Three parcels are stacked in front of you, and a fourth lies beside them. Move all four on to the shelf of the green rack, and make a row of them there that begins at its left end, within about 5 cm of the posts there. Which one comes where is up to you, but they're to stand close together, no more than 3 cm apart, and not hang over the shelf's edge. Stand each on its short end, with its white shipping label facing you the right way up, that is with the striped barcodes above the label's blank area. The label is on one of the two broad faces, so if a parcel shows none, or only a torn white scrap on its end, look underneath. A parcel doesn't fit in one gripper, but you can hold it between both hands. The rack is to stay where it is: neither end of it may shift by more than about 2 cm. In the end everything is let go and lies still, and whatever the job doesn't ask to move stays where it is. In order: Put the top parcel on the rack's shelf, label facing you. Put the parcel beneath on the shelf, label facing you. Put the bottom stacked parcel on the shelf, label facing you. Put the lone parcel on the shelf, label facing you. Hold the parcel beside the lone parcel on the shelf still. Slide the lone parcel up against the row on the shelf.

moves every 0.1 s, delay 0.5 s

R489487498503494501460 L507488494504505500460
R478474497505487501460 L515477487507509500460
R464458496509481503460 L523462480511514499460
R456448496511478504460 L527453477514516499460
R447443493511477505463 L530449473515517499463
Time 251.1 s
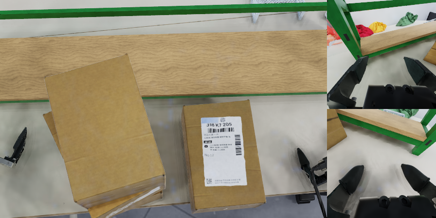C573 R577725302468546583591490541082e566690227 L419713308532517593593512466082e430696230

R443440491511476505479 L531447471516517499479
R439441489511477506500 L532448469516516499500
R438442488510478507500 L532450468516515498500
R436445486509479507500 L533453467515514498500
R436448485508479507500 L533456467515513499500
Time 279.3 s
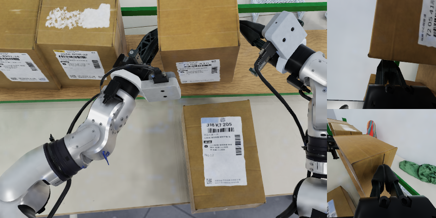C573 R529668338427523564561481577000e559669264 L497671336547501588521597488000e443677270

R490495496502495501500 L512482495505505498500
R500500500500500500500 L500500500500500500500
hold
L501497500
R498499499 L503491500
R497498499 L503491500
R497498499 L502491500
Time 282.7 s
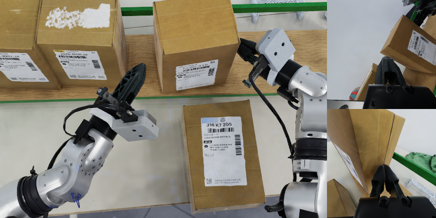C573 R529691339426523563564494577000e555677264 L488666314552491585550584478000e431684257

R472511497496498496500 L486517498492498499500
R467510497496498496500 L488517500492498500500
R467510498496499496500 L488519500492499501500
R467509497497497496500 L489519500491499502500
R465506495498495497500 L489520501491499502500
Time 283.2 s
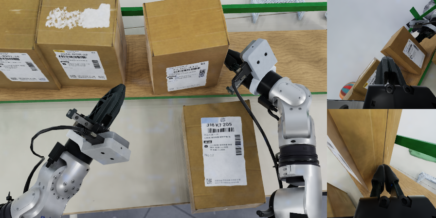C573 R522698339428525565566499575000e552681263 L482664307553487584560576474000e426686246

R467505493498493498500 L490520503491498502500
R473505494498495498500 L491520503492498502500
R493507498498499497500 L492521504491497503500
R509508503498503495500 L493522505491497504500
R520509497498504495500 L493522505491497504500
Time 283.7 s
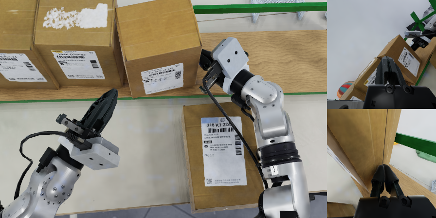C573 R509698339427527562565500576000e548683264 L479663305554485583563573472000e424687243

R530510492498504495500 L494521504491497504500
R526508494498504496500 L495518504493498503500
R516505499498504498500 L497511502496499502500
R509506502498504498500 L499506501
R511507503498504498500
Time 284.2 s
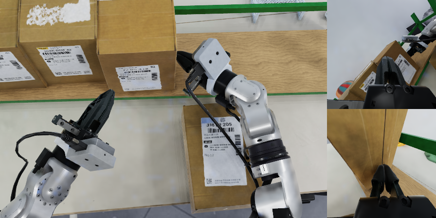C573 R504698338424528559561500579000e547683265 L478664305554486583563572471000e424687241

R511509503498504498500
R511509503498504498500
R509507503498504498500
R507505502499503498500
R505504501
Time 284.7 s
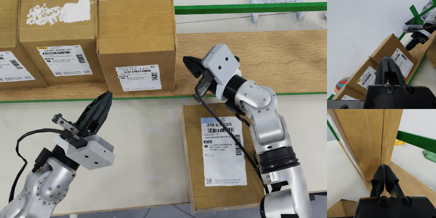C573 R508698335424528559561499579000e550684262 L477668306553492584562572468000e423686241

R502502500
hold
hold
hold
hold
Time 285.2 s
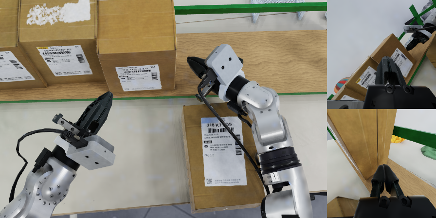C573 R510700336427531561564500577000e550684262 L477668306553492584561572468000e423686241

hold
R512494491 L506515499496503500500
R523487481500499500500 L512530498493507501500
R537483470500498500500 L519545496489511501500
R540481465501496501500 L523550496488513502500
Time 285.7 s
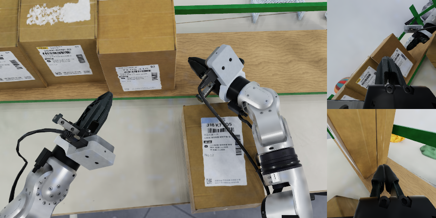C573 R510700336427531561564500577000e552684260 L477668306553492584561572468000e423687240

R547489463501495499500 L528552495488514503500
R549495464502494499500 L530552494488513504500
R548508465503493497500 L533551493489512505500
R547517466504493495500 L535552491488512506500
R536530470505493492500 L535550490490511507500
R526539473505492489500 L534548489491510508500
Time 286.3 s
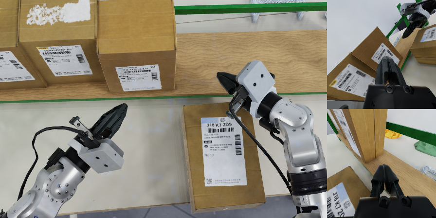C573 R528698324428536560563498578000e562684251 L484685305565506576554567449000e426690240

R509539479504493490500 L529539489493508507500
R499537483502493491500 L523531490495507505500
R496525489500496494500 L513518493497504503500
R499514494499499497500 L508507495
R502506497 L505499497
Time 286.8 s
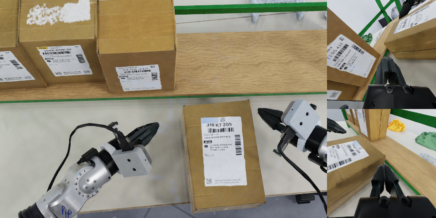C573 R545708309425540553553489584000e569683239 L498706302575523562539561431000e432695244

R501503497 L504498498
R501503497 L505497498
R501503498 L505497498
R502502499 L503497499
R502502499 L502498499
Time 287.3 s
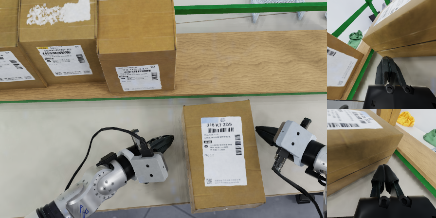C573 R544717305426545550547483586000e567686237 L503715300576530558532559426000e436697246

L502498499
hold
hold
hold
hold
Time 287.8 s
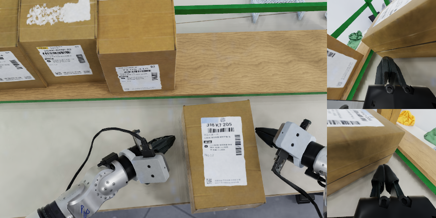C573 R545717304426545549548484586000e567686237 L504714300577530557532559426000e436697246

R494498501 L507504505
R488497502 L515508510
R484497501501499501500 L516508508
R484497500501498501500 L513506503500501501500
R485497497501496502500 L511500496500503499500
R483496495502493502500 L513496493500505497500
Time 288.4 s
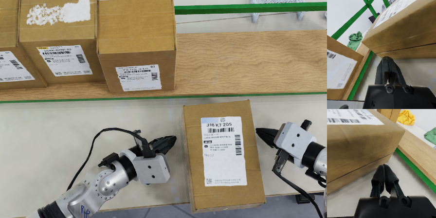C573 R545718304426545549548484586000e567686237 L505714300577529557532560426000e437697246

R482489495503492503500 L514487491502506496500
R481482494504492504500 L515479490503507495500
R480474494505492506500 L515470489505508494500
R480466495506492507500 L516462489506509493500
R481452496508493508500 L516448489508509492500
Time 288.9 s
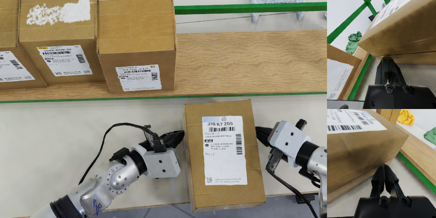C573 R542717305427546551549484585000e568686236 L509715303576529558532561427000e441698249

R482442495508494509500 L515438488510510492500
R482430492510494511500 L515427485511511492500
R482423489511494511500 L514422482512512492500
R482419484512494511500 L515420477512512491500
R481418480513493511500 L514423473512512492500
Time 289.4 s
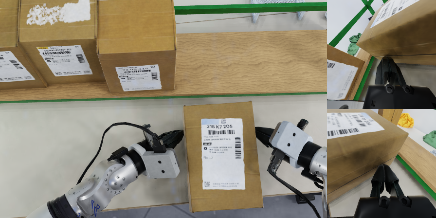C573 R542710304426544550548483586000e570683234 L508710302577529557529564429000e439697250

R486419481513493510500 L518425474512513493500
R490418481513492509500 L522427476512513494500
R501437500511496507500 L532449495514504499500
R509458517508499506500 L540471512516495503500
R509479534506502506500 L541492529519488509500
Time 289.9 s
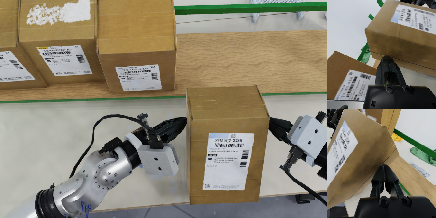C573 R543685301425533558555481581000e574675230 L509682300581517556529573437000e439691257

R502490540504502505500 L538503538518486513500
R492496544504501504500 L532506542518486515500
R486499546503501504500 L531501541519487515500
R482503546502502503500 L527495539519488515500
R482507546500503502500 L526486538521489514500
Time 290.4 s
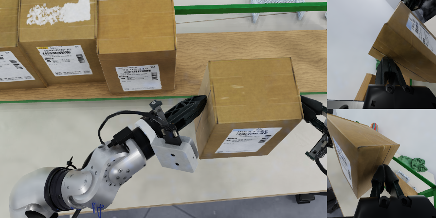C573 R551664309430519569566479572000e575669233 L517661306575503566533585459000e448682269

R484509538499501501500 L521485530516496508500
R486508531500498500500 L518487523510502503500
R486510519501495499500 L516493512506505499500
R487513513502495498500 L515497505505505498500
R487512505502494498500 L516499497504506498500
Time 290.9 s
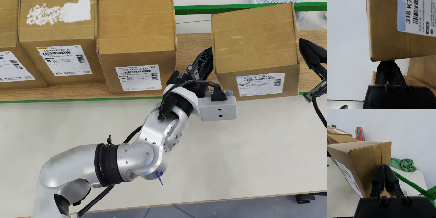C573 R552663332442512580578480559000e571669249 L520669331545506589516597485000e461675274

R485508501502494499500 L515501494503506498500
R487501500502495499500 L511500495502504498500
R489502500501496499500 L507502497500503499500
R495503501500497499500 L499502499499501500500
R502503501500498499500 L491502501499500500500
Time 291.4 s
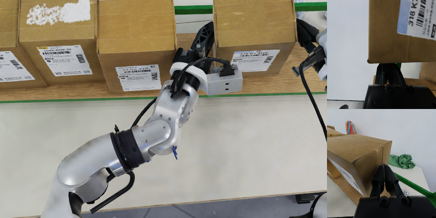C573 R554672341446516583581482556000e565670258 L520672339541503591512599491000e467674275

R501502501 L492500501
R498499501 L493497502
R494497501 L495497503
R493496502 L496496503
R493496502 L496497503
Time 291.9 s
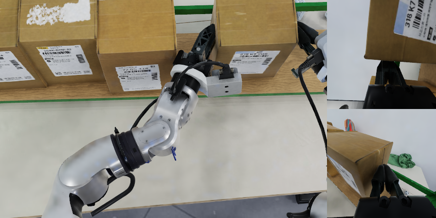C573 R555673341445515582580481557000e564670259 L521674338543503590513599491000e466675274

R493496501 L496496503
R495497500 L496497503
R496498500 L496497503
L497498502
L497498502
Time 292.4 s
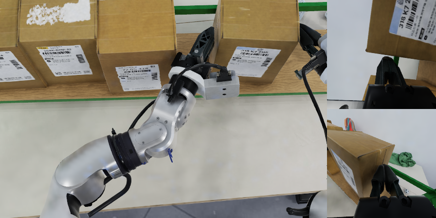C573 R555674341445515582580482557000e564670259 L520674338544503590513599491000e465675274

L498498502
L498499501
L498499501
hold
hold
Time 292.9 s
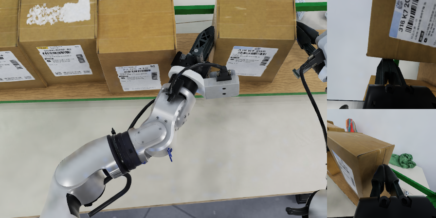C573 R554673341444515582579481558000e564670259 L520673338544502590513599491000e464676274

R504508501496508503500 L495498485496503493500
R508517502492515505500 L492498469492507486500
R508526502490514510500 L483501454487510480500
R509529504490511513500 L486502443485515478500
R510535505490510515500 L482502439485517477500
R513541505489510516500 L474503441485515478500
R512539505490510515500 L472505447487514482500
R511537504490510514500 L473503453489513484500
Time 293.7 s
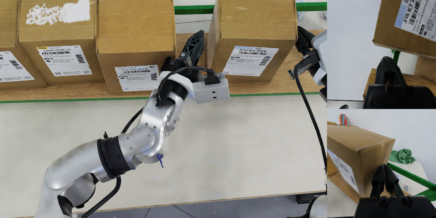C573 R555679342452520586586488550000e564673258 L513674332544504590524596483000e457680271

R504527503492508512500 L477503463492511488500
R498520501494507511500 L480503470493509489500
R498510501496505506500 L485502478495508492500
R498504500498503503500 L488503482496507493500
R492501499499499501500 L488504483496506494500
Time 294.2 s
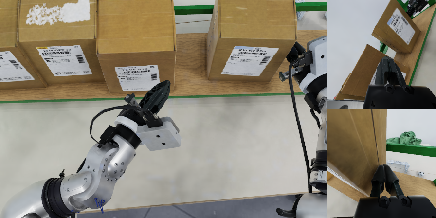C573 R555695344457524587590514540000e560677260 L497678311558510581544579458000e438689258

R485500498501496501500 L486507483495506494500
R475501496501490501500 L481508483494506494500
R468501495501487500500 L477510484494506494500
R463501495501484499500 L475510486495505494500
R460500495502483497500 L476508488496505495500
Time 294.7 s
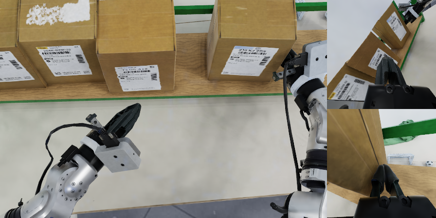C573 R554700344461525588591522534000e558679261 L487680304563510577549572450000e428690243

R464501495502484497500 L484505491497504495500
R469502495502486497500 L490504493498504496500
R484502497501492498500 L498503494498503497500
R494503498500496499500 L501504494497503497500
R507503492 L503504494497502497500
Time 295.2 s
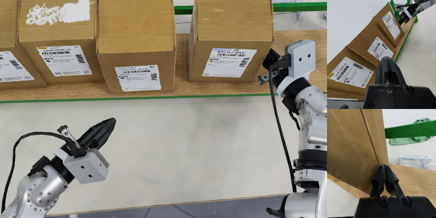C573 R541699343445523580584521551000e556680261 L475685300566513574550565443000e423688231

R518503487 L503504494497502497500
R516502490 L503504494497502498500
R513498497 L503504494497502498500
R506497500 L503502495498502498500
R506498500 L503501497
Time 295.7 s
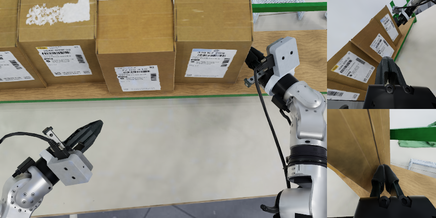C573 R536699342438523575578518560000e555680262 L471685299568512573550565443000e422687228

R506498501501503500500 L502500498
R506499501500503500500
R505500501
R503500500
R502500500
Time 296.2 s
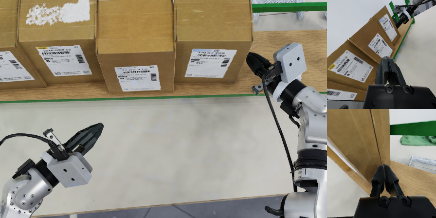C573 R538700339436524573577518562000e557680261 L472686298569512572551563441000e422687227

hold
hold
hold
R505499486502500500540 L489501500499498498540
R510499472504500499540 L478502499498496496540
